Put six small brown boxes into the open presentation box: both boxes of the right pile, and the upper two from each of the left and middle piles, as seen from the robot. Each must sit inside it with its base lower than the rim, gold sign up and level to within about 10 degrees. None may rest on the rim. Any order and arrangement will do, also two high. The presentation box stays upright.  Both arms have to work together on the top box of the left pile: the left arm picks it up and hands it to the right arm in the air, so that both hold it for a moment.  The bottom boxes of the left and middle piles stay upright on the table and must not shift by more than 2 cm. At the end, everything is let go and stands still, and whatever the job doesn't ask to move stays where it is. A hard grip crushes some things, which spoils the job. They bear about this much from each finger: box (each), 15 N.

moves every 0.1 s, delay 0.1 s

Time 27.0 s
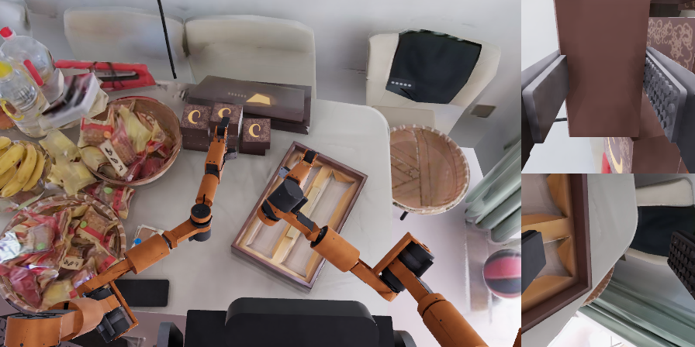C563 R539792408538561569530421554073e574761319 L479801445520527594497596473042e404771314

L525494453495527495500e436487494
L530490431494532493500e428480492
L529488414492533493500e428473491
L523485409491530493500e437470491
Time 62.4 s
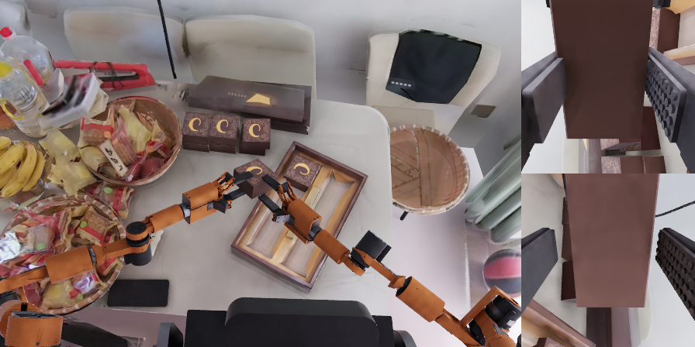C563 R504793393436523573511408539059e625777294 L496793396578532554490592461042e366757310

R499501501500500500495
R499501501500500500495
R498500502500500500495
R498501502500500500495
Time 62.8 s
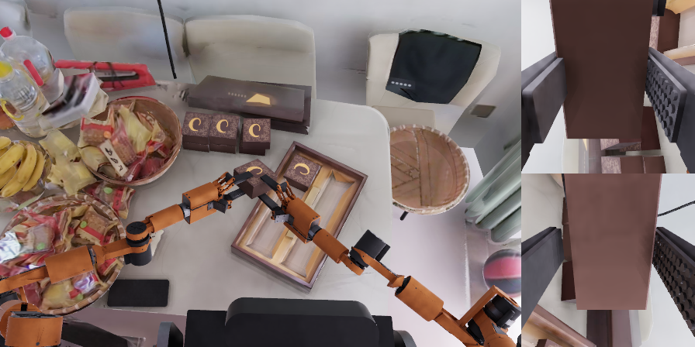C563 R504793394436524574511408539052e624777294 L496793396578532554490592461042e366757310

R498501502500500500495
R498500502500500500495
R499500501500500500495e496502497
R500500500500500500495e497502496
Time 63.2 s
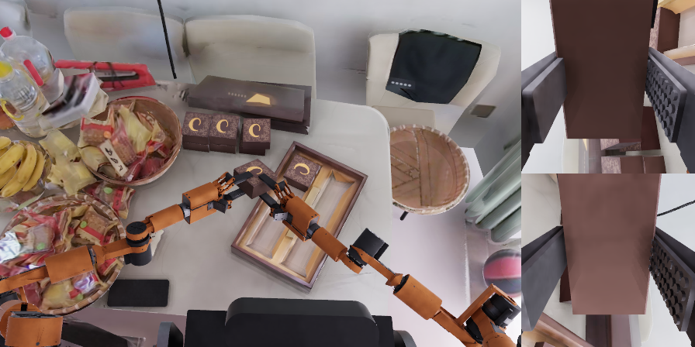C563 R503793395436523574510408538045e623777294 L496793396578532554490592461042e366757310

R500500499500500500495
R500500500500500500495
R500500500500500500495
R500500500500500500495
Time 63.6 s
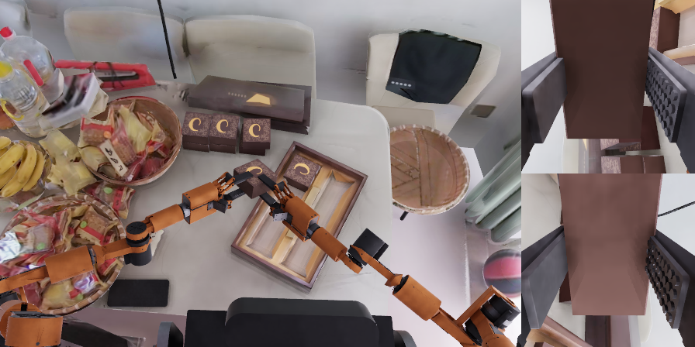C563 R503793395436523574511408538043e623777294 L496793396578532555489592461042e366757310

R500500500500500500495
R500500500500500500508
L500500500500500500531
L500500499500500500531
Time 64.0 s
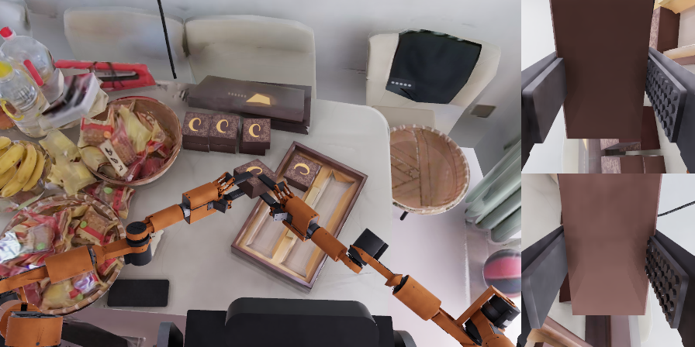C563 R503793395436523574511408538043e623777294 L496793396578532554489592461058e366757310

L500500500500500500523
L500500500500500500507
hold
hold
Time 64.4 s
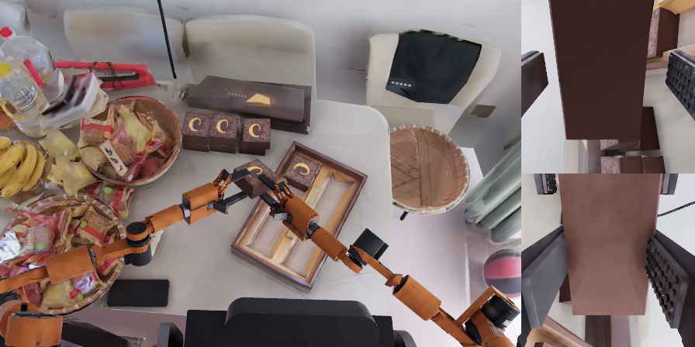C563 R503793395436523574511408538043e623777294 L496793396578532554490592461072e364756310

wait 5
L489500507502501501500e495497499
L468502519506501504500e486491496
L463503521506500506500e485490496
L480502510504500504500e492494498
L496500502
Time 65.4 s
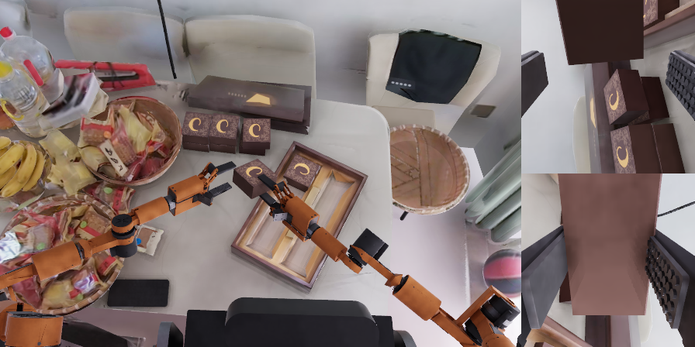C563 R503793395436523574511408538043e623777294 L484794403576532556484593468072e361754309

hold
hold
hold
L500502507499498500500e503501503
L500506527499494500500e514505510
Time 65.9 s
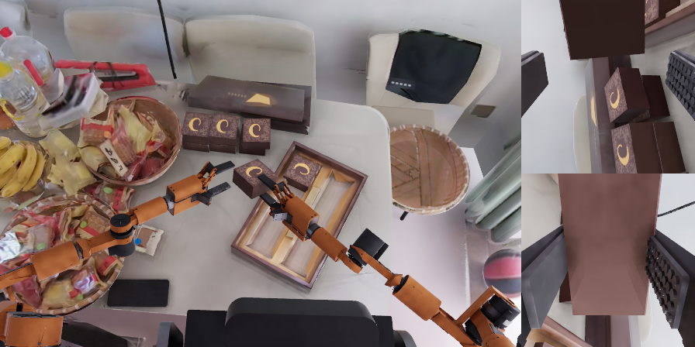C563 R503793395436523574511408538043e623777294 L484795403575533557484593467072e363755310

L500510550499488501500e529511519
L502512568499484502500e543513527
L505514577496481502500e555511534
L509513579494479502500e565507539
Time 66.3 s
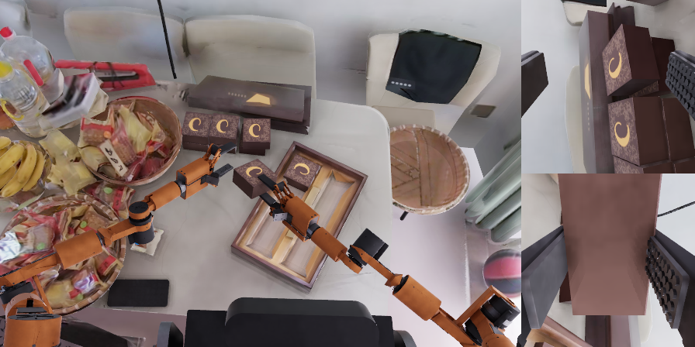C563 R503793395436523574511408538043e623777294 L485801429560537571489592461072e379758319

L515510571493479502500e571500540
L520508560492481504500e574492539
L524506546491483504500e572485535
L526502531490486504500e567480529
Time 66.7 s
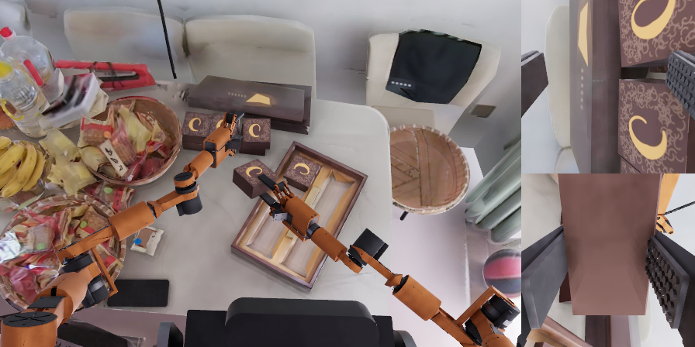C563 R503793395436523574511408538043e623777294 L493807456532551580497585447072e410755334

L525499519491489504500e557479522
L522498509493492503500e543482515
L514498503496496502500e525489508
L505499501e509496503
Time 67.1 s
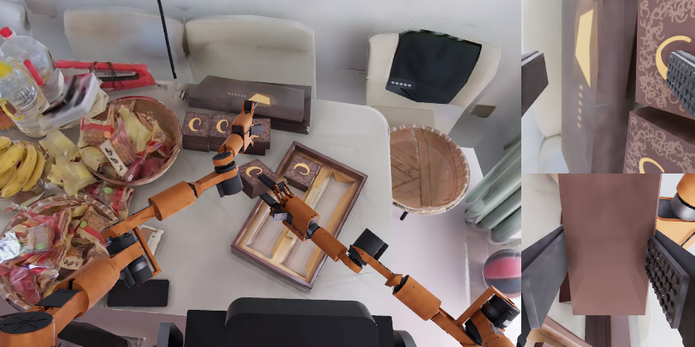C563 R503793395436523574511408538043e623777294 L501806459523559578499580440072e426750340

L501500500
L500500500
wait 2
R501501502500501500500e498501499
R504505507500503498500e493502498
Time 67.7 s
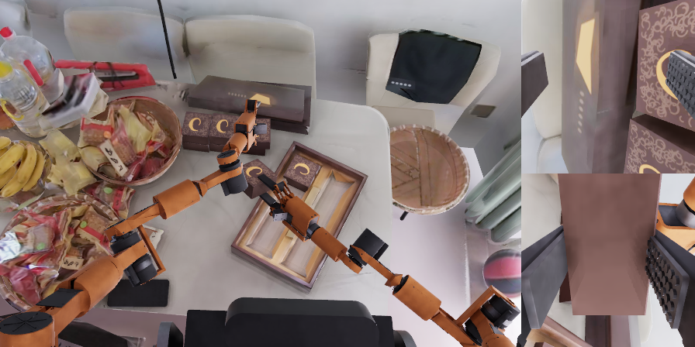C563 R503794395437524574511408538043e621778293 L501806460523559578499580440072e428749340

R507510514499507496500e487504497
R512513520498510494500e480505496
R517515524499513493500e475506494
R524517527498516493500e471506492
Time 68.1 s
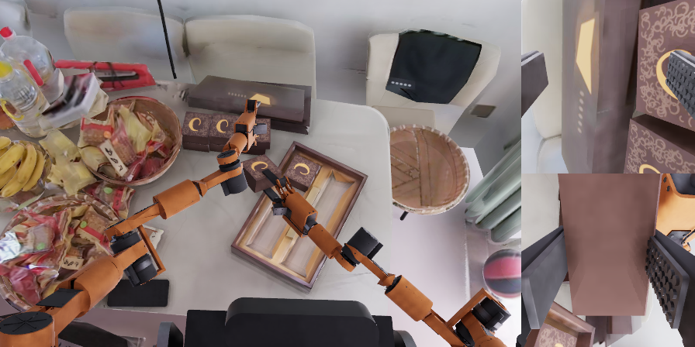C563 R509798403450529582509408539043e614779292 L501806460523559578499580440072e428749340

R531518527497519492500e467505491
R538518524497522492500e465504490
R544516519497523492500e463503488
R549514513496524492500e464502487
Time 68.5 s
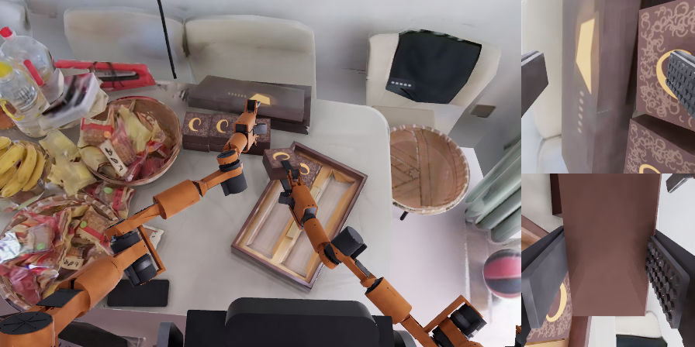C563 R525806413481537591511409540043e600781288 L501806460523559578499580440072e428749340

R551512505496525493500e463500487
R551509497497524493500e465499486
R549507491497523493500e467498487
R545504486498522494500e469496488
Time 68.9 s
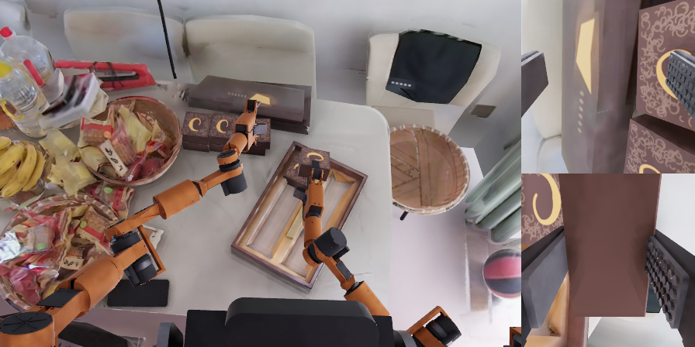C563 R550810412523542588517409539043e585781283 L501806460523559578499580440072e428749340

R538502483498519495500e473496489
R529501483499515496500e480497491
R521500486499511497500e485497493
R512499491499506498500e491498496
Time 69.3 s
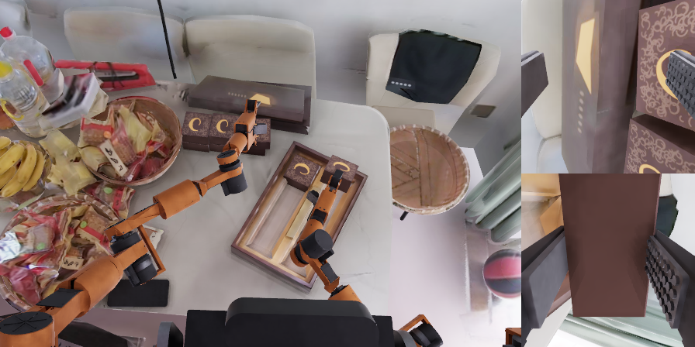C563 R562810406542542580520409537043e577780280 L501806460523559578499580440072e428749340

R504499496e497499498
R500500499
hold
hold
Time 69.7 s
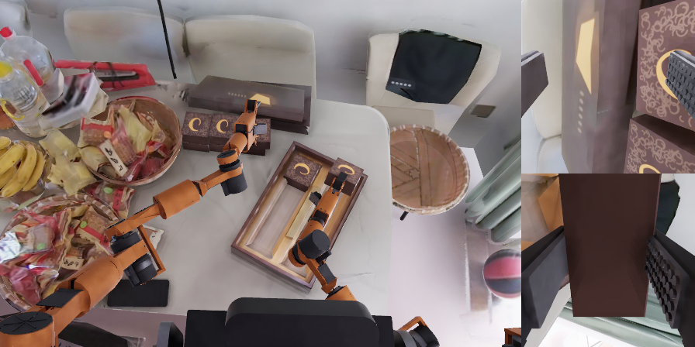C563 R562810405544542580520409537043e575779279 L501806460523559578499580440072e428749340

hold
R500503500501500501500
R501506499502500503500
R501510499
R501513499e509502505
R500513500e509501508
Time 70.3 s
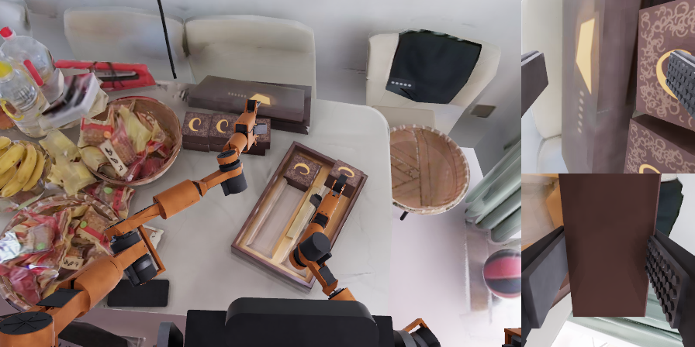C563 R562814404542542580523409535043e577780279 L501806460523559578499580440072e428749340

R501512501
R500513500
R500513500
R500513500
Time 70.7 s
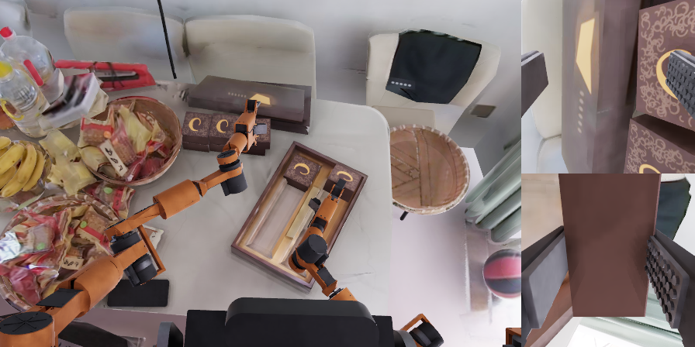C563 R562820404543542580523409536043e579780281 L501806460523559578499580440072e428749340

R500512500e506500507
R500512500e507500508
R500512501
R500510501
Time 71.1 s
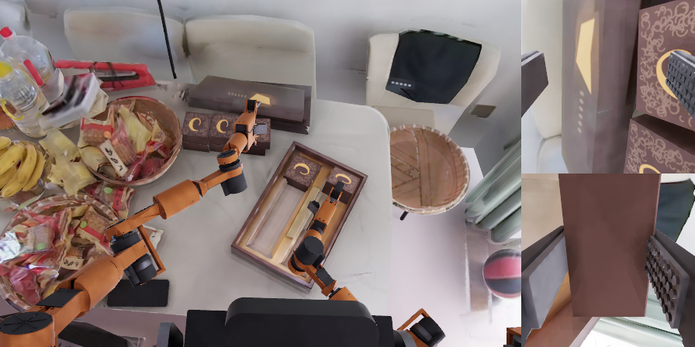C563 R563826404543542580522409535043e580780282 L501806460523559578499580440072e428749340

R500508500
R500506500
R500506500
R500504500500500500530
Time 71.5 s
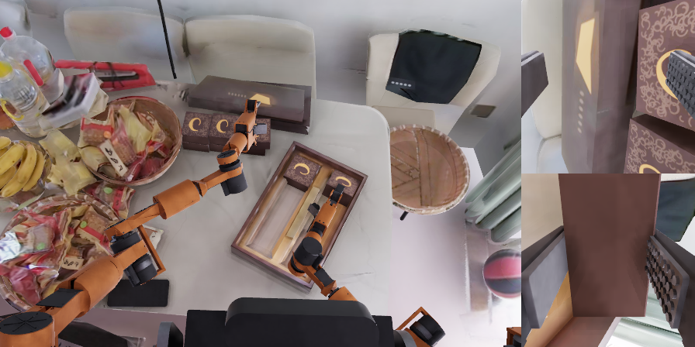C563 R563828404543541580522409535043e580780283 L501806460523559578499580440072e428749340

R500502500500500500530e505500506
R500502500500500500522e506500507
R500501501500500499505
hold
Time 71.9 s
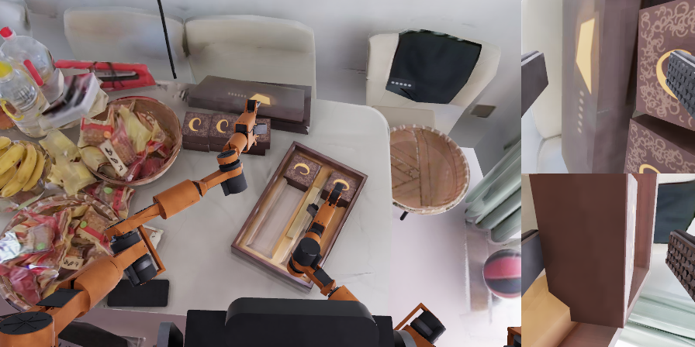C563 R562829404543541580522409535072e581780285 L501806460523559578499580440072e428749340

R500501500
R500503500
R500505500
R498504497
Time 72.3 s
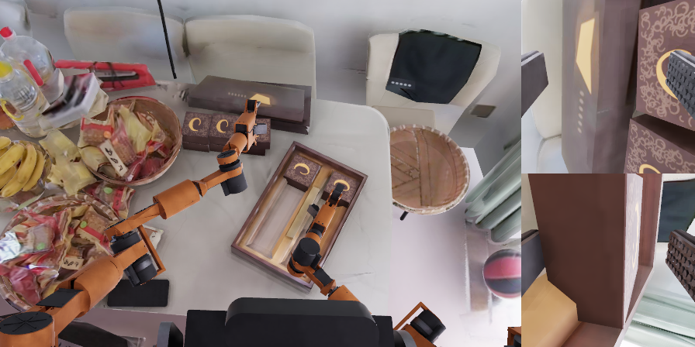C563 R563830404543541580521409535072e581780285 L501806460523559578499580440072e428749340

R496501494e504501501
R497500495e505501502
R497500496
R498501495
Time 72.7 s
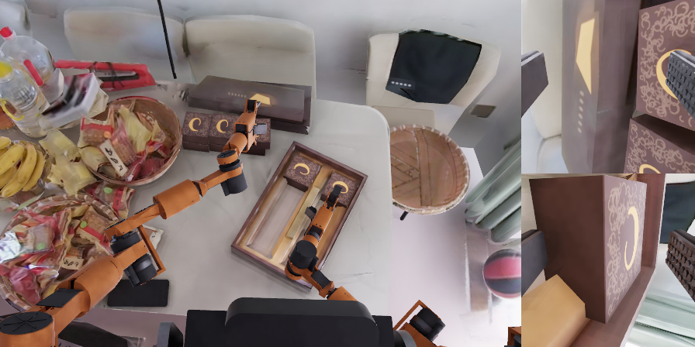C563 R561830403543541580521409535072e582780285 L501806460523559578499580440072e428749340

R497500495
R498500497
R499501497
R499501496
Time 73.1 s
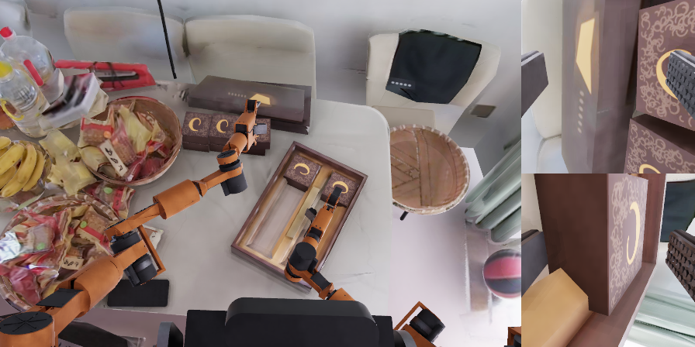C563 R561830401543541580521409535072e582780285 L501806460523559578499580440072e428749340

R498500496
R498500496e504501502
R499501498e505500504
R498495498
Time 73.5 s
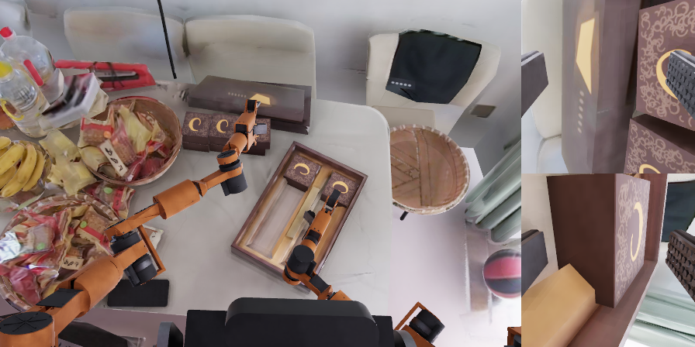C563 R559830399543541580522409535072e582780284 L501806460523559578499580440072e428749340

R498489497
R499492497
R500498498
hold
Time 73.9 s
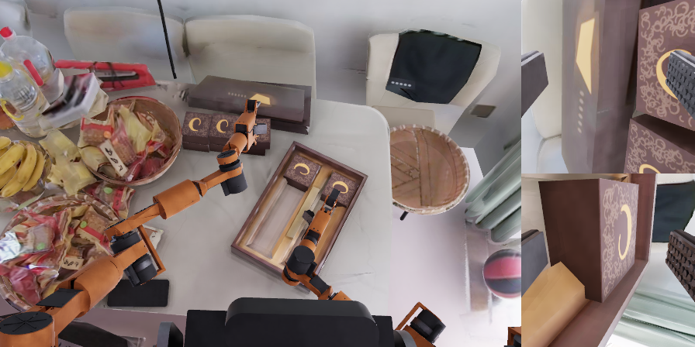C563 R559827399543541580521409535072e582781283 L501806460523559578499580440072e428749340

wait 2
R496496495500499501500e499502492
R488485482499497502500e494504472
R490472470500497502500e488505450
R505463465500500501500e485502440
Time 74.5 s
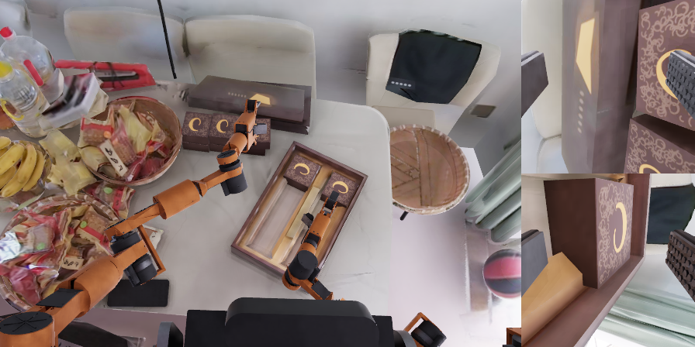C563 R556821392540542582521409536072e581782274 L501806460523559578499580440072e428749340

R520464467500503499500e486498445
R521476477500504499500e490497463
R511492490e496498485
R502500498
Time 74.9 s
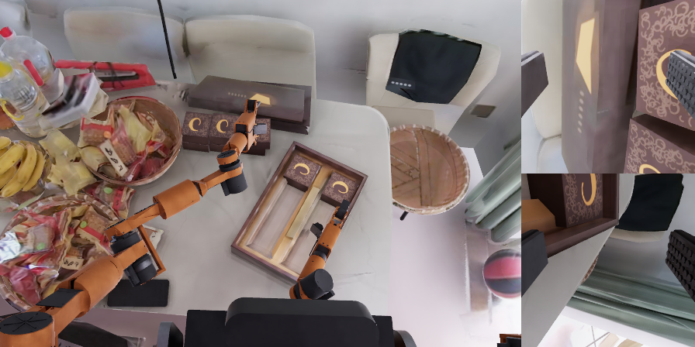C563 R562810383543542580522409536072e576782258 L501806460523559578499580440072e428749340

hold
hold
hold
L500503503500500500460
L500505506500500500460
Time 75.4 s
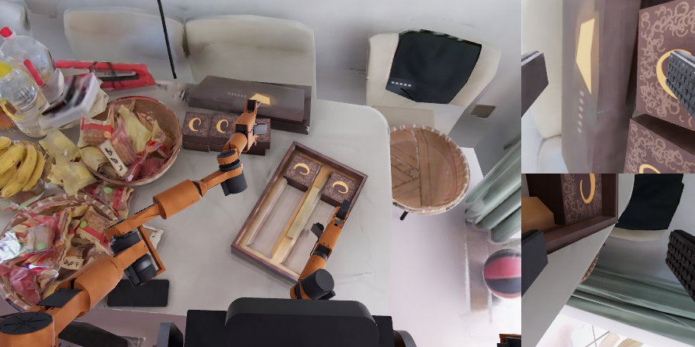C563 R562810383543542580522409536072e576781257 L500808460522559577499579439054e429749340

L500505507500500500460
L501505507500501500460e510502497
L500506506500500500475e511502497
L501506505500500499491
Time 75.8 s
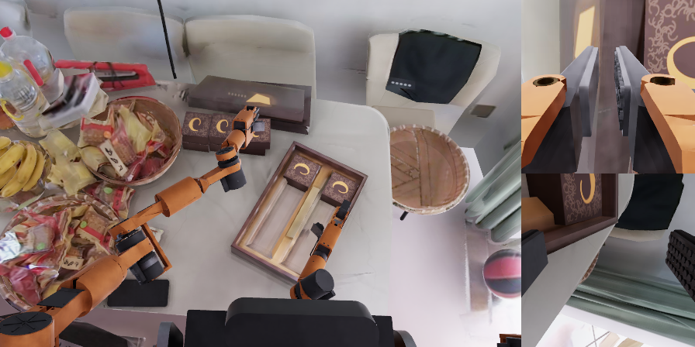C563 R562810383543542580522409536072e576781257 L499809464522559578499580440000e431748341

L500506506
L499506507
L501505507
L501505507
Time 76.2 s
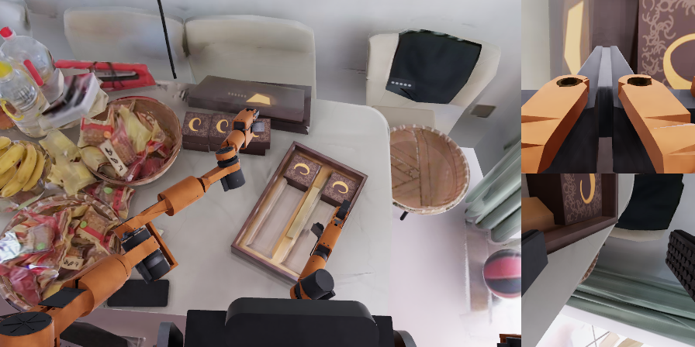C563 R562810383543542580522409536072e576781257 L499813466522559577499580439000e435746341

L501507506
L500510505
L501508501
L502505498
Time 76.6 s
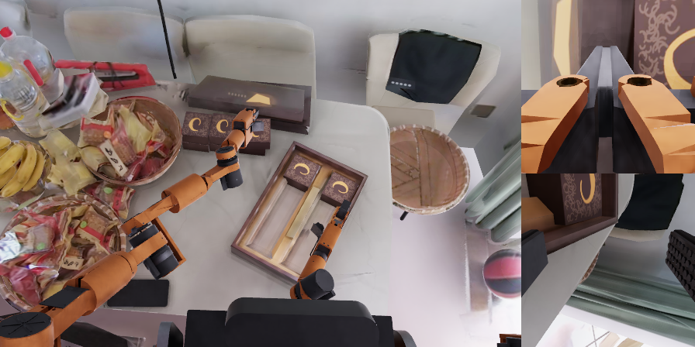C563 R562810383543542580522409536072e576781257 L499816468522559578499580440000e438745342

L500503494
L500501491
L499502490
L498502490
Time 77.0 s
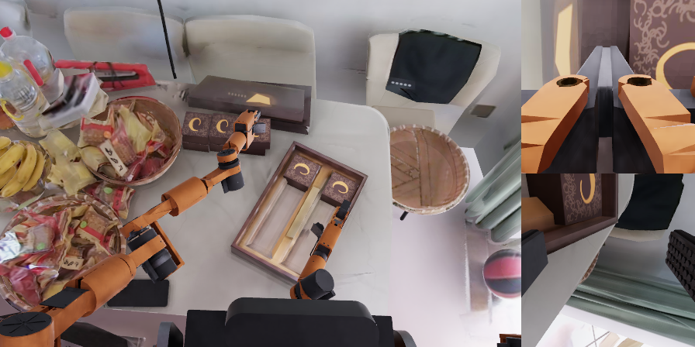C563 R562810383543542580522409536072e576781257 L500816465523559578499580440000e436748340

L499501490
L499502490
L499501490
L499501490
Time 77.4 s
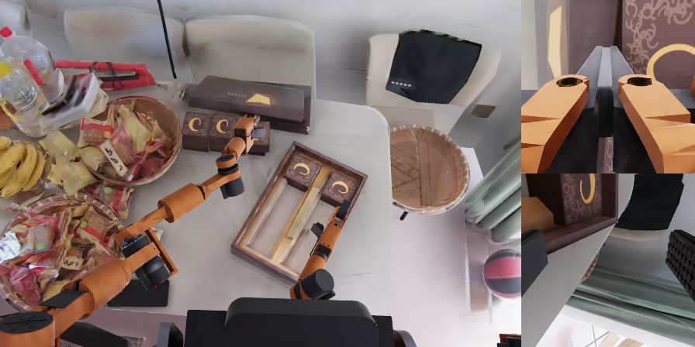C563 R562810383543542580522409536072e576781257 L500816461523558578499580440000e433751338

L499497495
L499492500
L499488501
L500486500
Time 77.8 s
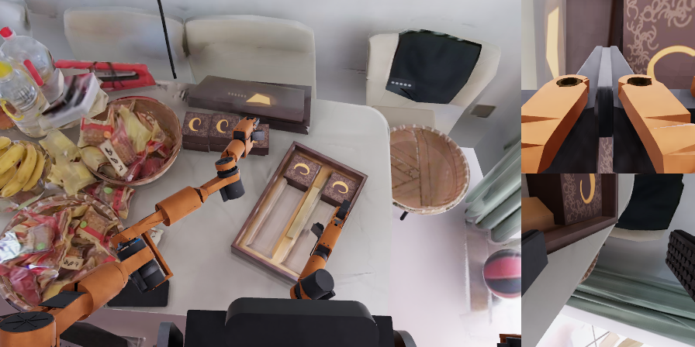C563 R562810383543542580522409536072e576781257 L500814459523559577499580439000e430753337

L500492500
L499492499
L500488499
L500492500e501503497
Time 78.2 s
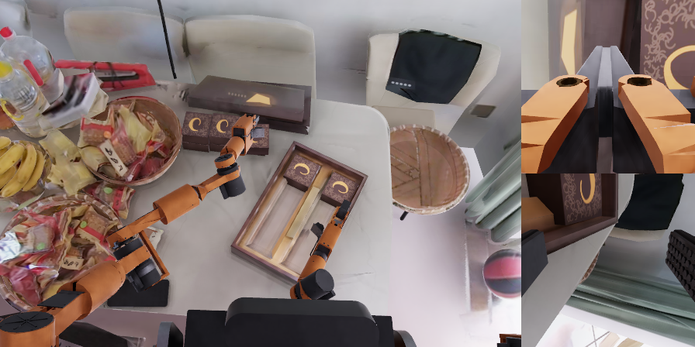C563 R562810383543542580522409536072e576781257 L500809459523559577499580439000e429752337

L500494499500500500540e502504496
L498493498500499500540
L500491497500500500540
L500491498500500500540
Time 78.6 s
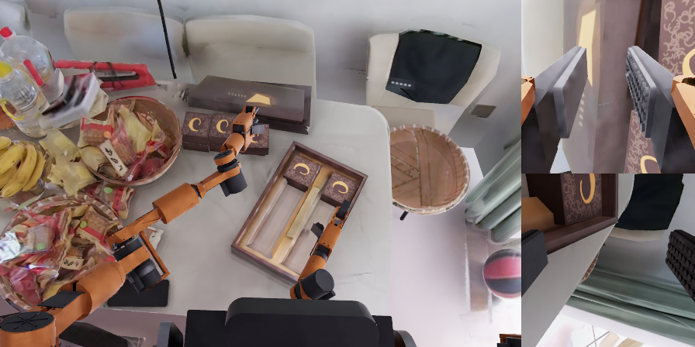C563 R562810383543542580522409536072e576781257 L500805459523559578499580440040e428753337

L499495499500500500533
L500499500500500500522
L500500500500500500509
hold
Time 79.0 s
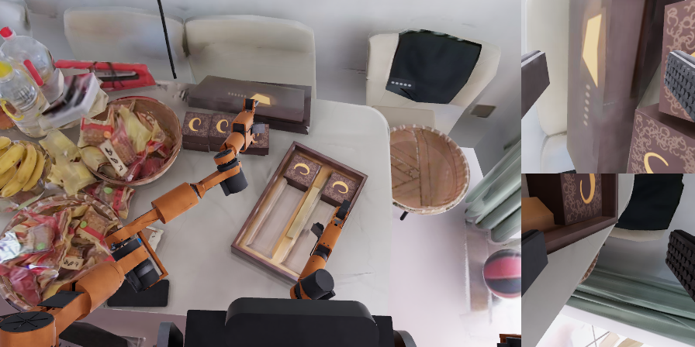C563 R562810383543542580522409536072e576781257 L499804459523559578499580440071e427754336

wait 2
L500502494501500501500e499505495
L500506479503499503500e496518484
L499507461506497505500e493531470
L498503448509496505500e491538459
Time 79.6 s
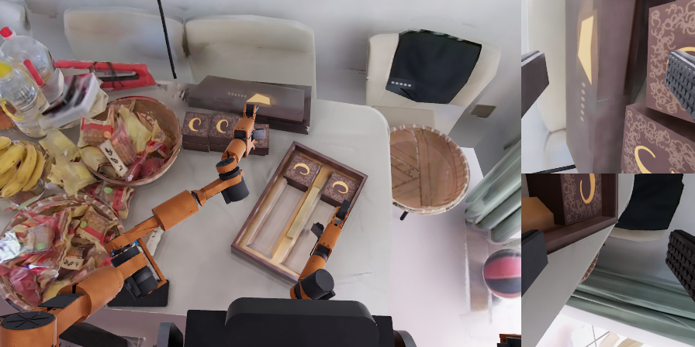C563 R562810383543542580522409536072e576781257 L499805450519555581497583444071e426760330

L496495445510495502500e490537454
L494490451509495500500e491530458
L494491467506496499500e494518472
L497497486502498500500e497507488
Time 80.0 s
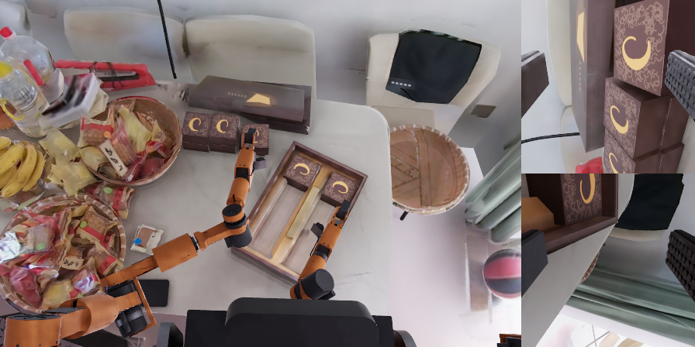C563 R562810383543542580522409536072e576781257 L497802431513545588500589455071e423771317

L499500497
hold
hold
hold
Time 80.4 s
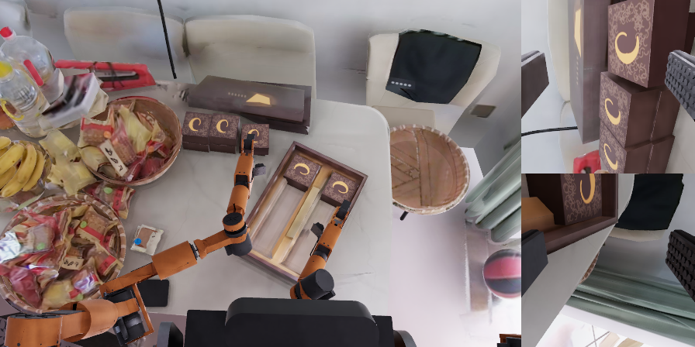C563 R562810383543542580522409536072e576781257 L497802430512545588500589455071e423772314

L500502502e500500500
L499508504502498500500e504499501
L498515507503495501500e510498503
L499521510504494502500e515496505
L501523511505495502500e518495506
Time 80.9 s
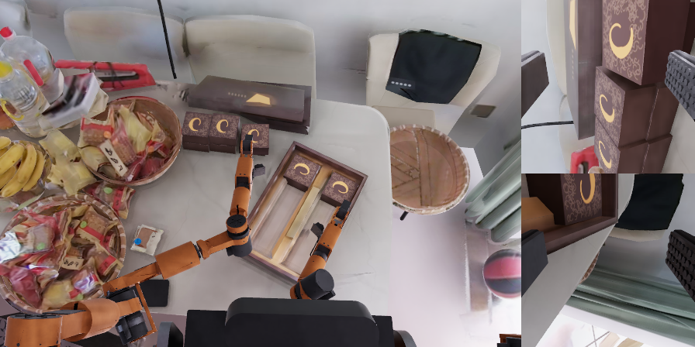C563 R562810383543542580522409536072e576781257 L495810434505541591502591459071e427771316

L502524510506496503500e519494506
L504523508507497503500e520493506
L506521505507499502500e520493506
L506519503506501502500e518494505
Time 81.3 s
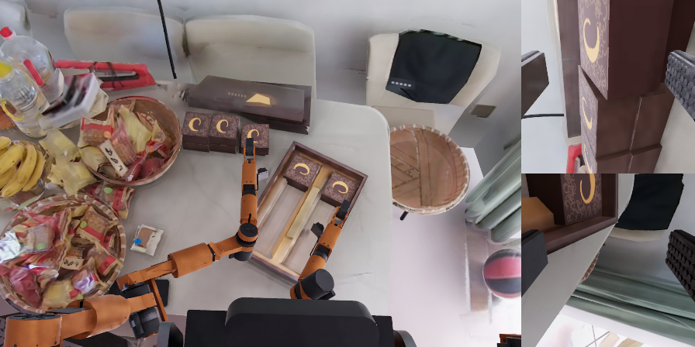C563 R562810383543542580522409536072e576781257 L496819436500533594502594467071e434769318

L506516502505501502500e516494504
L506512501503501502500e514494503
L505507500e507497502
L502502500e502499501
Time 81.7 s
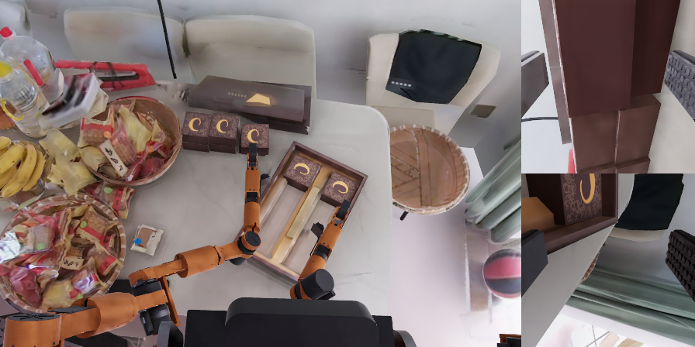C563 R562810383543542580522409536072e576781257 L498824437501528596499596472071e439767319

hold
hold
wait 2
L501500505501501500500
L501499511
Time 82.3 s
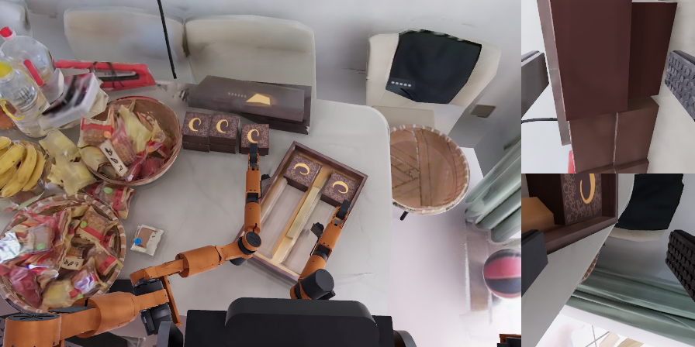C563 R562810383543542580522409536072e576781257 L498824438501528596499596472071e441766320

L501498513
L502497513e511496501
L501497513e511496500
L502498512
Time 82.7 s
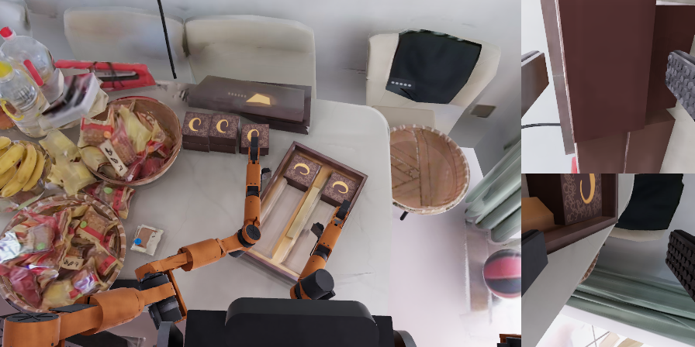C563 R562810383543542580522409536072e576781257 L499823443502527596499596473071e444763322

L501499507
L501498504
L500500504
L500500505
